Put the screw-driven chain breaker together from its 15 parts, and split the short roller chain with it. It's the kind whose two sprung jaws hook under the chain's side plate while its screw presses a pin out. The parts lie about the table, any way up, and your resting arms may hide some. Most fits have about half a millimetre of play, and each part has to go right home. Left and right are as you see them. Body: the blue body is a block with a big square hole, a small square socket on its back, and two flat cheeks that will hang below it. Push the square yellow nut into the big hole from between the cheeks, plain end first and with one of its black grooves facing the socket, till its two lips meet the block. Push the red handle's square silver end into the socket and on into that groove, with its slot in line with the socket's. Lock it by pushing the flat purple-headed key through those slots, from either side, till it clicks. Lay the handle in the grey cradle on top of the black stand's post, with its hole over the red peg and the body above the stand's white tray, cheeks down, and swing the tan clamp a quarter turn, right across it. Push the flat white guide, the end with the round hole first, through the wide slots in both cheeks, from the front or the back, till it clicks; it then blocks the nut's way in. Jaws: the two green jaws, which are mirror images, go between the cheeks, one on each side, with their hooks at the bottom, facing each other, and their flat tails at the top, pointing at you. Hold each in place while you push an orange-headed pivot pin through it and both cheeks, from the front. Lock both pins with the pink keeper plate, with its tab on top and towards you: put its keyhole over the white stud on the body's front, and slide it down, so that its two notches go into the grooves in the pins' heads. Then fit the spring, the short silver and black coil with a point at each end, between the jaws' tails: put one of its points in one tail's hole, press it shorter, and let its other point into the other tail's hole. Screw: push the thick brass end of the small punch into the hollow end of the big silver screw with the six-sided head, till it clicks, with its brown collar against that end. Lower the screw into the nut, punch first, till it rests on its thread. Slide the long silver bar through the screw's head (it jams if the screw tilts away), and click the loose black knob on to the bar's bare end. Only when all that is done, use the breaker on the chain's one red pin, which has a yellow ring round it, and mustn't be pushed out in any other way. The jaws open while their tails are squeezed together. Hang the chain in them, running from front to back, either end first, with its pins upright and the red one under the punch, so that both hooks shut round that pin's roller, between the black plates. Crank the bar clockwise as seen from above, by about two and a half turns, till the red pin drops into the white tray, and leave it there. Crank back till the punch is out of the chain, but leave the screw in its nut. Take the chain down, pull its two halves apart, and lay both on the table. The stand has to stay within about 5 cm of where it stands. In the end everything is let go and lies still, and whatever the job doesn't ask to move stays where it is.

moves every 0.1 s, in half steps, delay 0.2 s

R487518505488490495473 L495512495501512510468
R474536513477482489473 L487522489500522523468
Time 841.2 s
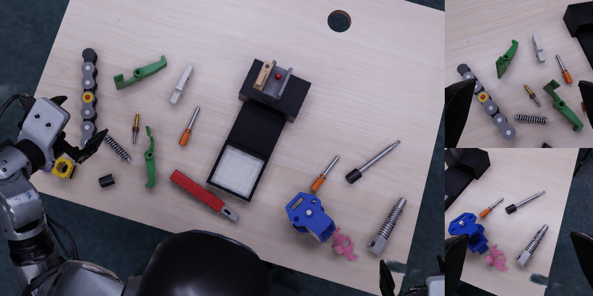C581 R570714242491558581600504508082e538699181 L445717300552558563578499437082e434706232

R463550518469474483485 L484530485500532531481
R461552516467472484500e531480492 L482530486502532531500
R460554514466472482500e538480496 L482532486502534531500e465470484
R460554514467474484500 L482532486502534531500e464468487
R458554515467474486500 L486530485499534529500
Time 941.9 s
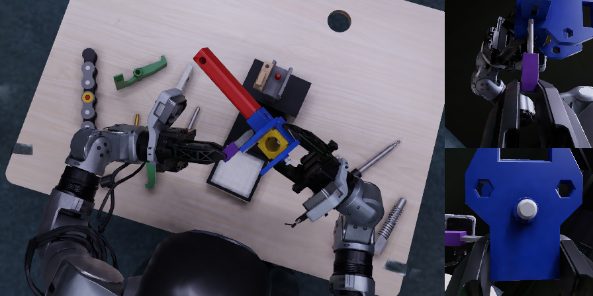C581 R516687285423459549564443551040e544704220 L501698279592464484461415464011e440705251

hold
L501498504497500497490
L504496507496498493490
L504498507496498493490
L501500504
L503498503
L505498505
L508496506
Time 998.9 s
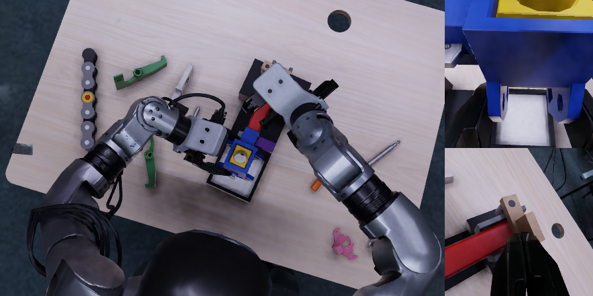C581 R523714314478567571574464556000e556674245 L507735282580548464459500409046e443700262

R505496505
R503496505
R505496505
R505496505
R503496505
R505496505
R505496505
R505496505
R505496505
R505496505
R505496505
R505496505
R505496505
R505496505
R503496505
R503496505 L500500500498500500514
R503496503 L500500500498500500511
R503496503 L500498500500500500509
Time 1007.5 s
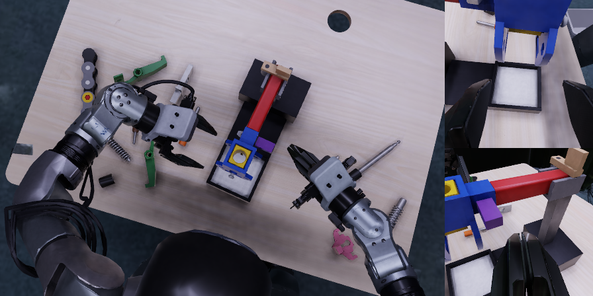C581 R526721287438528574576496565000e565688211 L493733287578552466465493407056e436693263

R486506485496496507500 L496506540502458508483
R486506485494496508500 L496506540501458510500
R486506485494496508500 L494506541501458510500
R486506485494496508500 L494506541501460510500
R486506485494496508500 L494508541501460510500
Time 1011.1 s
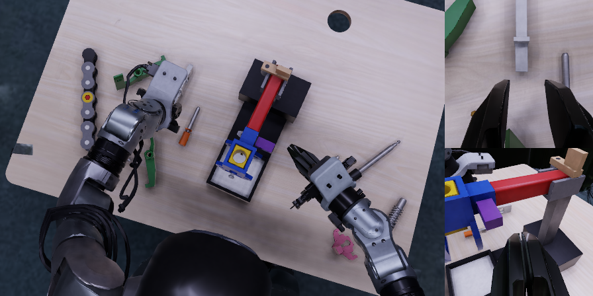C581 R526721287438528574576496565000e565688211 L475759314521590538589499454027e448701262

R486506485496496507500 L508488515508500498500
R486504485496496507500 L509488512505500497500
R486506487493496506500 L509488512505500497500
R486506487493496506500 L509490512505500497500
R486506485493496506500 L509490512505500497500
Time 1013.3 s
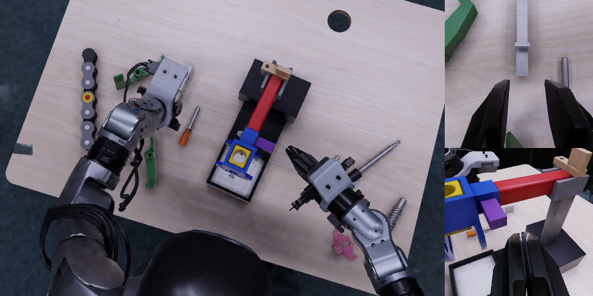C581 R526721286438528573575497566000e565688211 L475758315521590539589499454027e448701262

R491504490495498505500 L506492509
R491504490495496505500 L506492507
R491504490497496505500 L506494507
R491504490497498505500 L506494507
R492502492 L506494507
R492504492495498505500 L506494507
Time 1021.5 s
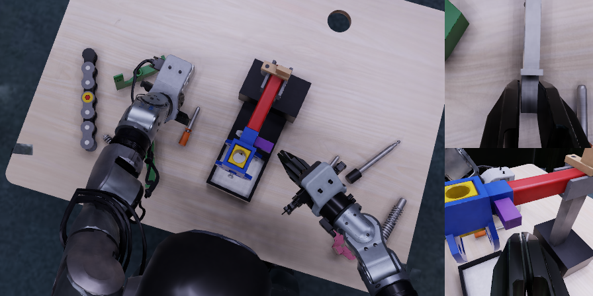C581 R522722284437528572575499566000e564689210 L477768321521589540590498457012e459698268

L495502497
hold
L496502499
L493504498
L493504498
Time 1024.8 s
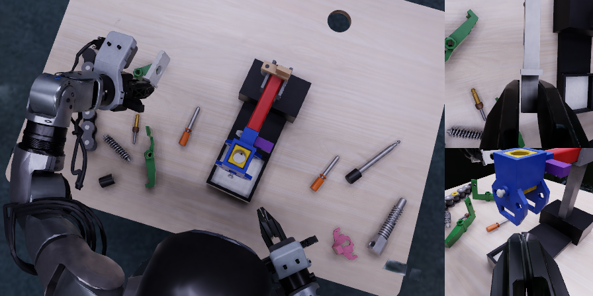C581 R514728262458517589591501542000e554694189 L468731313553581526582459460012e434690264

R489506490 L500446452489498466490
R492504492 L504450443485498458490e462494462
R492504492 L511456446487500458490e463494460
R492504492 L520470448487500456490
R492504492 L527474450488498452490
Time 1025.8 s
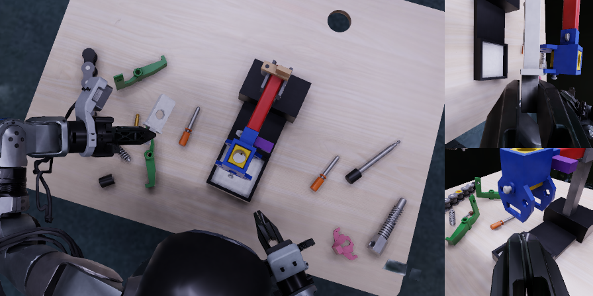C581 R513729261457518589590502543000e553694188 L471720290587547511548415478012e424693249

L521482445486498454490
L519488444485498456490
L516492442485498458490e497506455
L521496435486500462490e498504451
L523500428487500466490
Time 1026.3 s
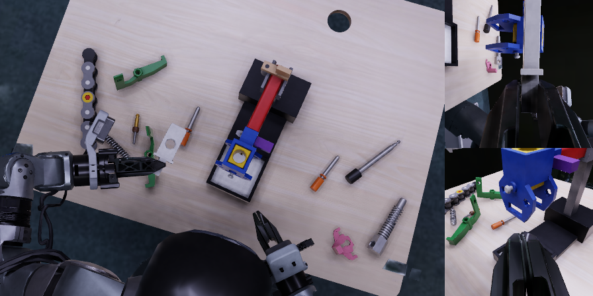C581 R513729261457518589590502543000e553694188 L477718277598516509517402490012e424696238

L522498441491498473490
L528512449494498485490
L538526453
L547536449
L531528461
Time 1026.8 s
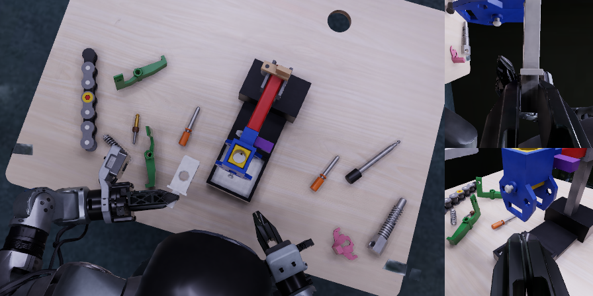C581 R512729260457518589590502543000e553694188 L483720265600497509497400497012e426699229

L530534478
L529540491
L532542494
L523538494
L517532496
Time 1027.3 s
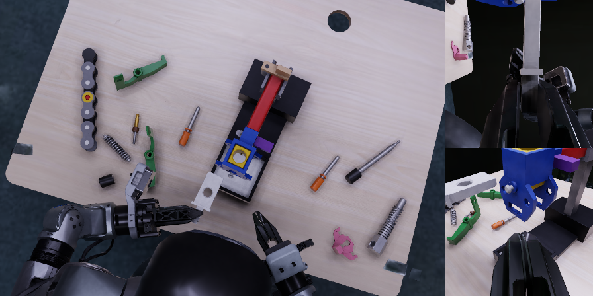C581 R512729260457518589590502543000e553694188 L492727260600496508497400496012e431703225

L512526499
L508520498
L505516497
L505514495
L505512497
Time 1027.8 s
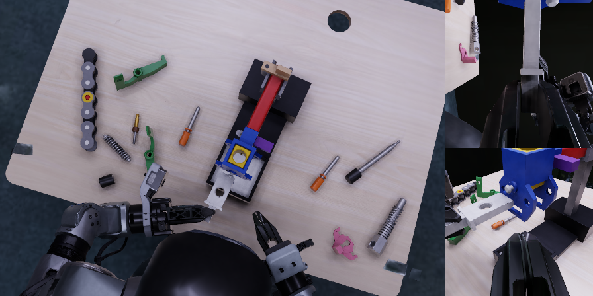C581 R512729260457518589590502543000e553694188 L496733261600497508498400496012e435706228

L503510497
L503510497
L503510495
L501508496
L499504494
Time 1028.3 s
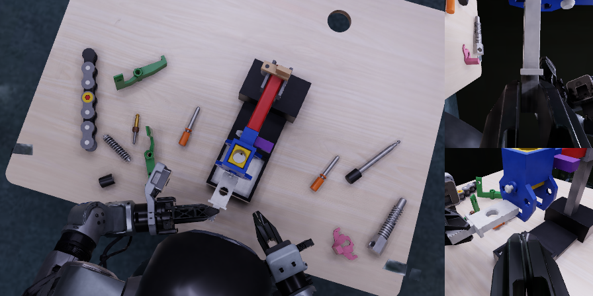C581 R512729260457518589590502543000e553694188 L498735261600497508498400496012e437707229

L499502494
L499500494
L497500495
L497500495
L497500495
L497500495
L497500495
L497500497
hold
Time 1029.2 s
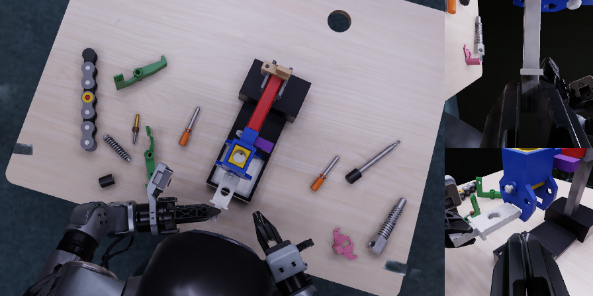C581 R512729260457518589590502543000e553694188 L498736261600497508498400497012e437707229

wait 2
L500498502
L501496504
L502498508
L505498513
L506498515
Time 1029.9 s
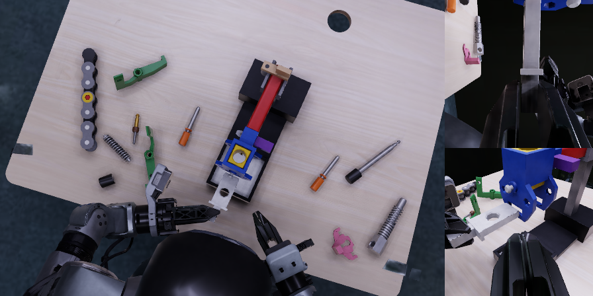C581 R512729260457518589590502543000e553694188 L498736261600497509497400497012e437707229

L505500513
L503498512
L502496508
L501496506
L501496506
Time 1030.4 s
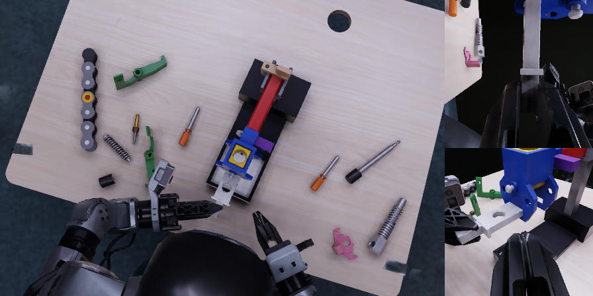C581 R512729260457518589590502543000e553694188 L499736263600498508498400498012e438708231

L501496504
L501496504
L501496504
L501496504
L501496504
L501496504
L501496504
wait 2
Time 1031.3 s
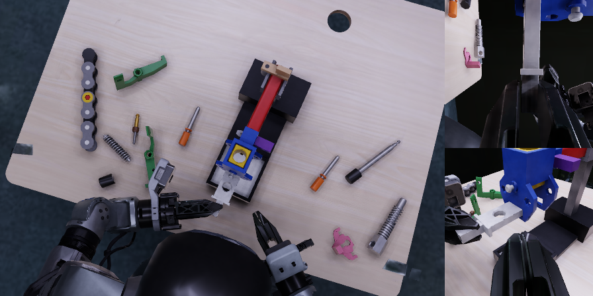C581 R512729260457518589590502543000e553694188 L499736263600498509498400498012e438708231

hold
L501494506
L503492512500498498490
L503490514501498496490
L504490516503496495490
L504494516
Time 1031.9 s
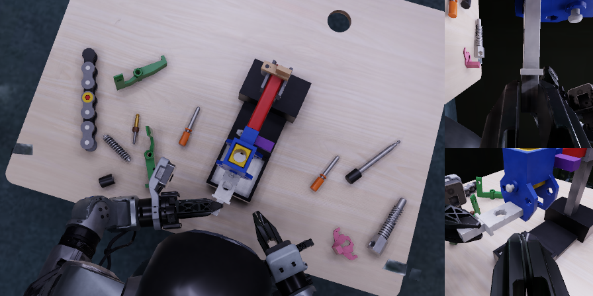C581 R512729260457518589590502543000e553694188 L499735264600498508498400499012e438708231

L505494519
L504496517
L504498516
L506498515
L503498514
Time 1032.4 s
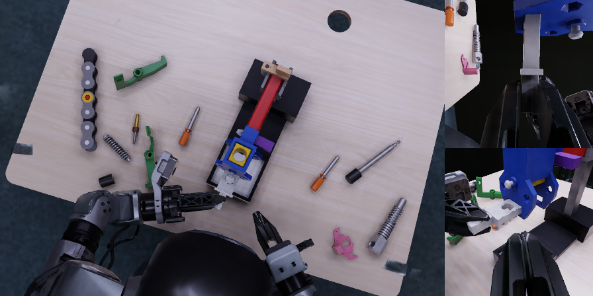C581 R512729260457518589590502543000e553694188 L501735266600497509497400498012e439709233

L504496516
L506498515
L504498516
L503498514
L506498515
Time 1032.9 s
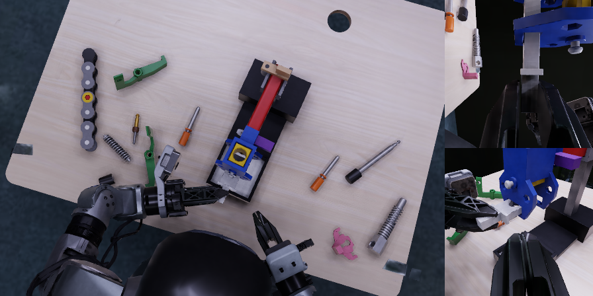C581 R512729260457518589590502543000e553694188 L502735269599496510497400498012e440709235

L506496515
L506496515
L504498516
L504496516
L506494517
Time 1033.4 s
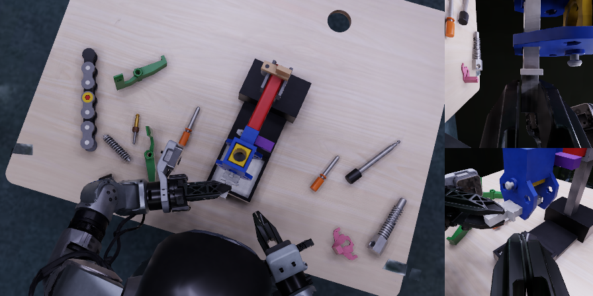C581 R512729260457518589590502543000e553694188 L503735271600497509497400498012e441709237

L507494519
L507494519
L507494519
L507492521
L505494519
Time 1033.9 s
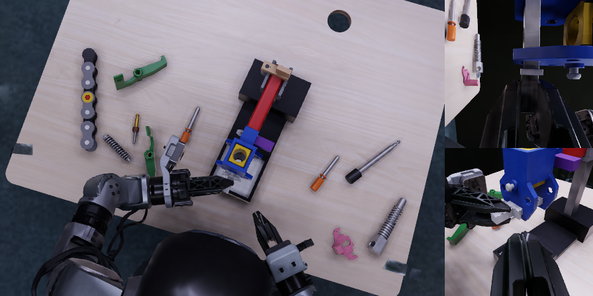C581 R512729260457518589590502543000e553694188 L504735273600497509497400499012e443709240

L504492517505498497490
L503488522510496498490
L503488522510494498490
L503488520510494498490
L502490516508496498490
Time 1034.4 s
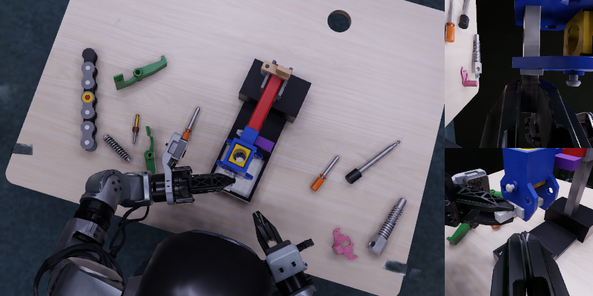C581 R512729260457518589590502543000e553694188 L505735274600497509497400500012e443709241

L501494510506498499490
L500494506504498499490
L500494508
L500494508
L500494508
L500494508
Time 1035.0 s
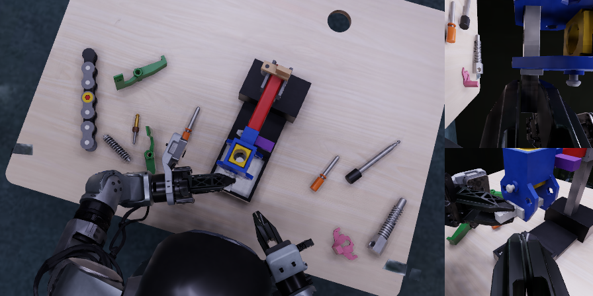C581 R512729260457518589590502543000e553694188 L505735274600497509497400500012e443709241

L500494508
L500494508
L500494508
L500494508
L500494508501498498514
L500494506501500498513
L501496504502500500510
hold
L500504498
L500504498
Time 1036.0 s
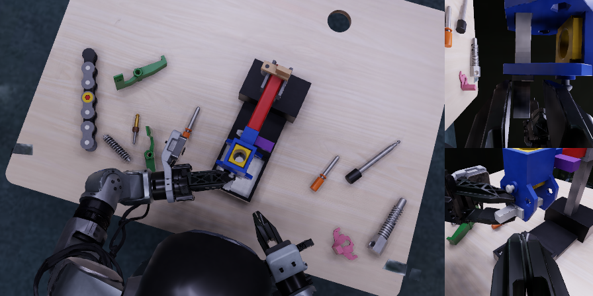C581 R512729260457518589590502543000e554694189 L505734275599496510496400498024e443709241

L500504498
L500504498
L500504498
L500504498
L500504498
L500504498
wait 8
R520508499499490488529 L489500499
R539516498498478478529 L477498500500500500500
R550520502498472469520 L466496496
R551520506500472469500 L461498491
R547520505498472469500 L451502502501500510500
R547520507498470468500 L442506517502500524500
R547520507498470468500 L448510532503498536509
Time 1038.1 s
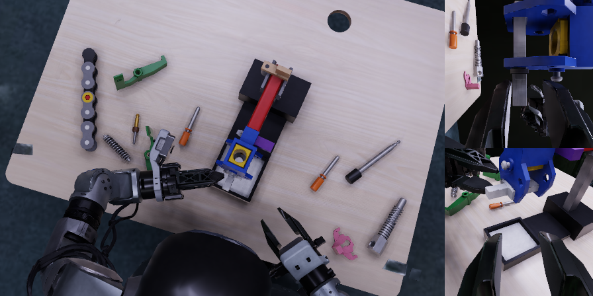C581 R520733260446528579580487559029e560690192 L499734276599497511497400496024e440708241

R546520509500472467500 L461512541504496540509
R544520510499472465500 L468516543502494541505
R544520510499470465500 L466518546503494543500
R546522511499470463500 L462520547503492543500
R544522510499472465500 L460522547503492543500
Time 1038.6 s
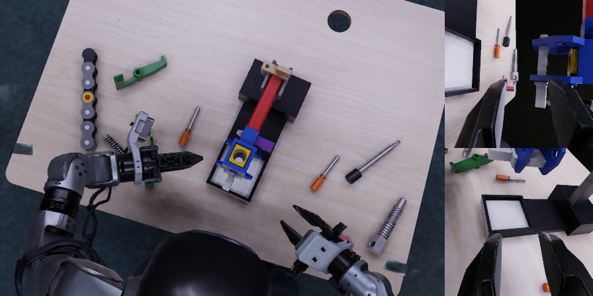C581 R527737261437543565559472576029e565686199 L489738285596525515526404491032e435705244

R542522510499472465500 L458522548503490543500
R540520511499470465500 L456522548503488543500
R540520512499470463500 L454522547503488543500
R540520512499472463500 L452520547503486543500
R538520513499472463500 L450520546501486545500
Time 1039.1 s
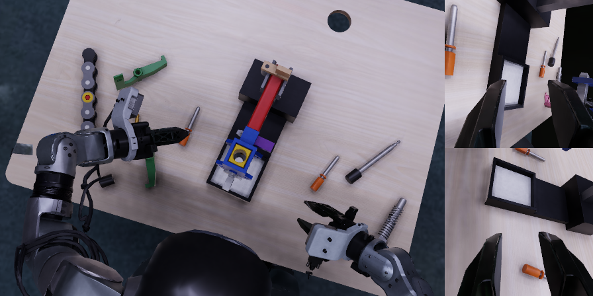C581 R534742262436559549530461587029e567685205 L481742297581553524557418490032e435703249

R537520515499472465500 L449520544501484543500
R533520516499472465500e497506530 L451518541501484543500
R534518518499472465500 L448516540501482543500
R533514523501472465500 L450516538501480543500
R536512528501472465500 L450514538501478543500
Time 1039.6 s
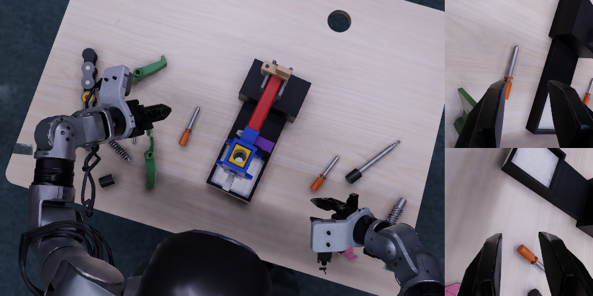C581 R539747263442575532499460592029e567684212 L471746309556575535581441495032e437702254

R528516522499472465500 L451512533500478541500
R528516522499472463500 L450508531501478543500
R528516522501472463500 L453508526498476542500e533506514
R527514526501472465500 L454506522498476542500e536508513
R523514527501472465500 L454504516498474542500
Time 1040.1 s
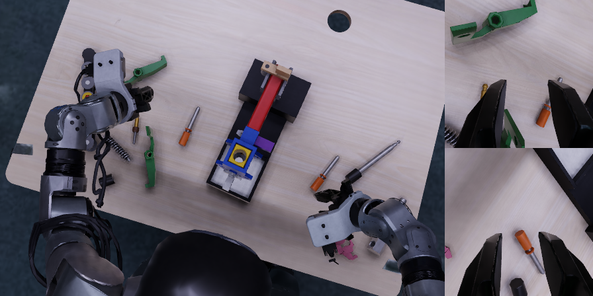C581 R542751266456588519467465588029e565685220 L462748317525587543594468509032e442702257

R523514527501472465500 L452502512499474544500
R521514528501474465500 L465500509500474539500
R520512530502476467500 L473500507499476537500
R519504524502484475500 L484502500496484526500
R514500523503486479500 L487502499497490519500
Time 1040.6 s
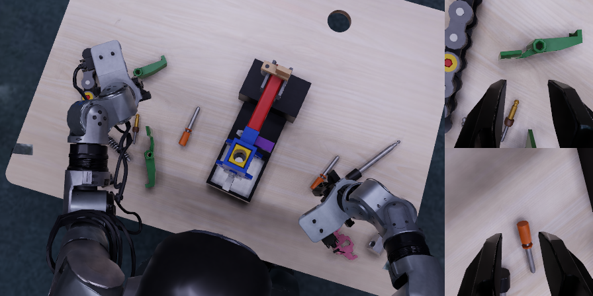C581 R544756269475596509440477577029e563686227 L455749321491589545596495529032e449703259

R512500524503488481500 L493502498498494515500
R507498529504488483500 L497502497499496513500
R511498526504492484500 L498500499499496513500
R513498526504492484500 L498498500498500509500
R509496527504492484500 L500498500500502506500
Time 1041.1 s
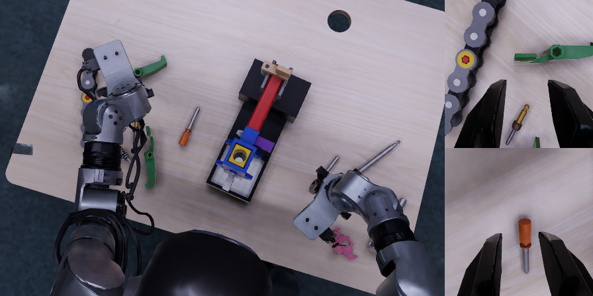C581 R544759271488599506428487568029e560687232 L452749321477588543592506538032e453704260

R507494527505494486500
R510492522506498490500
R509490520505500495500
R509488520505502497500
R509488520
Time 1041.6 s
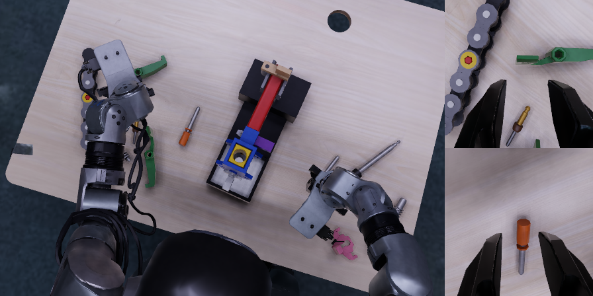C581 R544760272494600505423492563029e558687234 L452749321475587543592507539032e453704260

R509488520506502499500
R507488521506502499500
R508488523506504499500
R510488522506504499500
R509488520506504499500
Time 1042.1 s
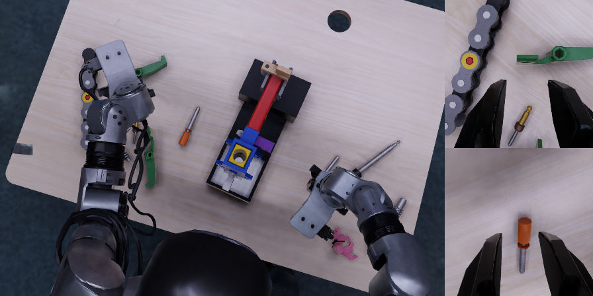C581 R544760272495600505423493563029e558687234 L452749321474587543592509538032e453704260

R507488521506502499500
R507488521506502499500
R507488521506502499500
R507488521506502499500
R507488521506502499500
R507488521506502499500
R506490515
R506490515
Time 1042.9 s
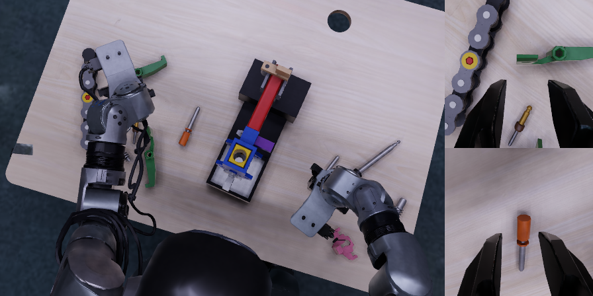C581 R544760272495600506423493563029e558687234 L452749321474587543592509537032e453704260

R506490515
R505492513
R505492513
R505492513
R505492513
R505492513
R505492511
R504494509
R503496505
R503498503
hold
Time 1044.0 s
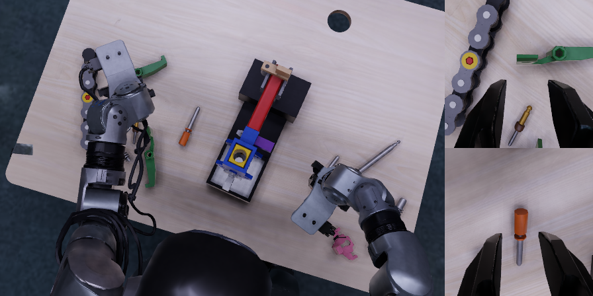C581 R545759274495600507423492563029e558687235 L452749321474587543592509537032e453704260

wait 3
L496512507
L491524515
L488530519
L486528518
L487524514
L490514509
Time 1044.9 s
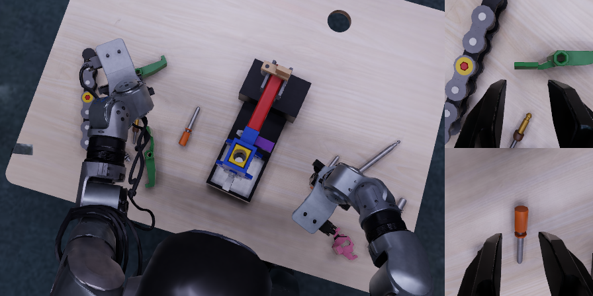C581 R545759274496600507423492563029e558686235 L452753323475587542592509537032e453703262

L491512506500498502500
L492510508
L490510511
L490508511
L492508508
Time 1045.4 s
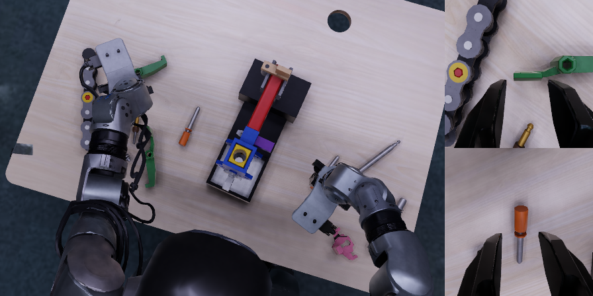C581 R545759274496600507423492563029e558686235 L450757324474587542592509538032e454701264

L492510508
L492504508
L493500506
L495498503500500502467
L497496505500500502467
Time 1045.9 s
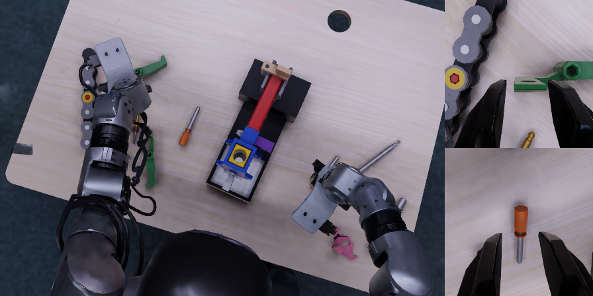C581 R545759274496600507423492563029e558686235 L449759325474587541592510538032e455699266

L497498505500500502481
L497496505502498500482
L495496505502498500482
L497496505
L497498505
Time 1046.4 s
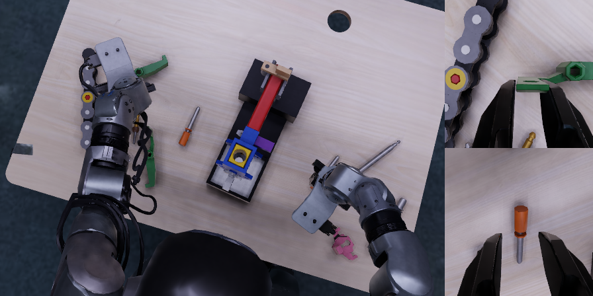C581 R545759274496600507423492564029e558686235 L449759325473587541592510538018e455699267

L497496505
L497496505
L497496505
L497496503
L497496503
